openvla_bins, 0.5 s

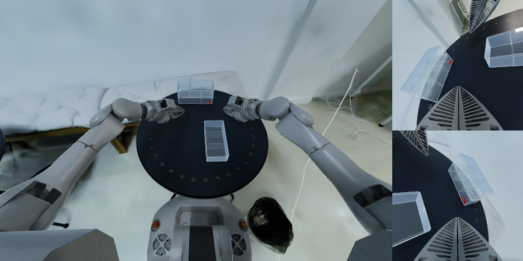R 154 -111 815, -38 -14 92, 38 -92 2, 0. L -75 -99 813, 56 -10 83, 28 96 -8, 0. Base. Head 0 54. Camera 685, 1 -59 -80

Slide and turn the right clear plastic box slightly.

137 174 100 129 119 145 0 162 165 103 124 142 144 0 128 128 128 128 128
